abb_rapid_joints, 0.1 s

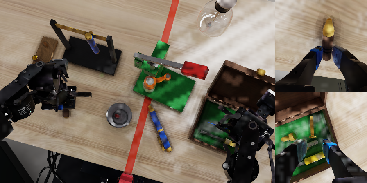R joints 10 15 -2 78 4 -25 -73, 286 -276 56, 19 -31 -93, -43 -88 20, 23. L joints -21 -38 45 71 -63 35 69, 215 206 17, -15 -5 -99, 31 -95 0, 16. Camera 135 -21 818, 21 6 -98, 27 -96 0
T_ROB_R: MoveAbsJ [9.6,14.6,-2.0,78.0,3.6,-24.6,-72.8], vmax, fine, tool0;
T_ROB_R: g_MoveTo 22.8;
T_ROB_L: MoveAbsJ [-21.3,-38.3,44.9,70.9,-62.9,35.3,69.5], vmax, fine, tool0;
T_ROB_L: g_MoveTo 15.5;

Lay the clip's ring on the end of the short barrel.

T_ROB_R: MoveAbsJ [9.7,14.6,-2.0,77.8,4.0,-24.5,-72.8], vmax, fine, tool0;
T_ROB_R: g_MoveTo 23.5;
T_ROB_L: MoveAbsJ [-21.4,-38.0,44.9,70.5,-63.0,35.5,69.6], vmax, fine, tool0;
T_ROB_L: g_MoveTo 28.7;
